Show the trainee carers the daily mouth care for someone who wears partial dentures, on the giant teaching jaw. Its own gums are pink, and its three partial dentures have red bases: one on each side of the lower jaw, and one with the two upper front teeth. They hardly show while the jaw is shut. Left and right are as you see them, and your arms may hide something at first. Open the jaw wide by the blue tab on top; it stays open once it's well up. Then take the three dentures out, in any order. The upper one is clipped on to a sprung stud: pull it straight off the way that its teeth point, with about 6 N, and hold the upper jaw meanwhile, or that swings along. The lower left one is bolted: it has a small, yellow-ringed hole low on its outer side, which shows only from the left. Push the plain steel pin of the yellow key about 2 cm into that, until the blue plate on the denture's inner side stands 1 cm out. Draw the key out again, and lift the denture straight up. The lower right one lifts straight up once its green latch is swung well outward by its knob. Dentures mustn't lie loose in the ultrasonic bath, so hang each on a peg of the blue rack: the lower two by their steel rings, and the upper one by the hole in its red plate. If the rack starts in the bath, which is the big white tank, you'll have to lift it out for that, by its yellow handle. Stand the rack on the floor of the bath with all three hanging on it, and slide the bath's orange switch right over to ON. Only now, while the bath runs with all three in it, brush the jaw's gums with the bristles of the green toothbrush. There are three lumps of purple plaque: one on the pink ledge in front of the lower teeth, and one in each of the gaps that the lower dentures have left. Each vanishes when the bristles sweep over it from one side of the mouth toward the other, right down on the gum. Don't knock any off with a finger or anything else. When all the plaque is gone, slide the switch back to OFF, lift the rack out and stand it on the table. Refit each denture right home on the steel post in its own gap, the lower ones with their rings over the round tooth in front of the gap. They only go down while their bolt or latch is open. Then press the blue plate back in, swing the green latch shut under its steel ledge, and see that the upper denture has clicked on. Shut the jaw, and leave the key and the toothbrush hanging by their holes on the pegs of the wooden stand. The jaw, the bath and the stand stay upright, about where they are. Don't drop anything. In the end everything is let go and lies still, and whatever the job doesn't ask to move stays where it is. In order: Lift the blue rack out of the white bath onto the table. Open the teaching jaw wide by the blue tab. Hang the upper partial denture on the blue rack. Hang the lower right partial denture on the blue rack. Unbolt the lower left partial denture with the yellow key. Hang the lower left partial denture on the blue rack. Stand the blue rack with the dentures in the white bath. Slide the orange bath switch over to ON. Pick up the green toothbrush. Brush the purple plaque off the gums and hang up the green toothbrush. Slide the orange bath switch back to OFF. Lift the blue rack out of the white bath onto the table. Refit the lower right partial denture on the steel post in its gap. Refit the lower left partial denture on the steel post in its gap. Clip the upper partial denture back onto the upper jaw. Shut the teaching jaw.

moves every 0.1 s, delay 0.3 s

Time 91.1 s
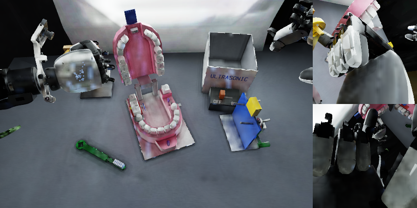C554 R559562318458590514567541439054 L454589352509579561600492495014

L500500500500499500515
L500500500500500500512
L500500500500500500507
L500500500500500500506
L500500500500500500505
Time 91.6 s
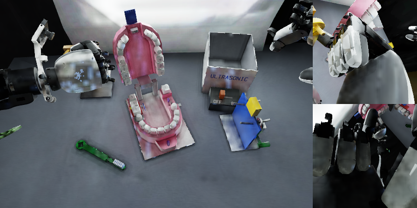C554 R559562318458590514567541439054 L454589352509579561600492495019

hold
hold
hold
hold
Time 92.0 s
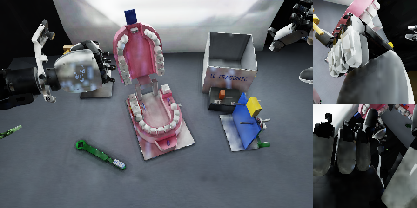C554 R559562318458590514567541439054 L454589352509579561600492495020

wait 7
L499490491
L498479482500499500500
L504485473501494499505
L508497469502488498505
L512509468498488498500
L519517469495490499508
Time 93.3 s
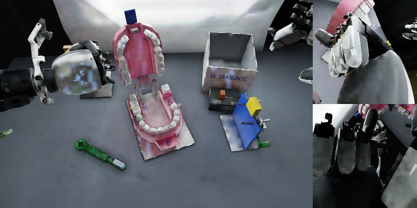C554 R559562318458590514567541439054 L455583347508577564600492498021

L522518472495488499507
L523519473494488499506
L528521474492491500509
L530522477491493501509
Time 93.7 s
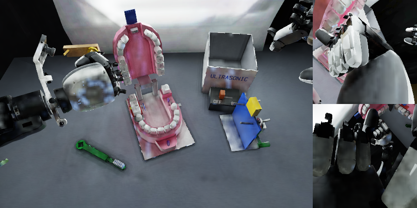C554 R559562318458590514567541439054 L460588337497576564599491515024

L530521480492494501508
L522514486494496499506
L519513488494498499506
L516510492496498500505
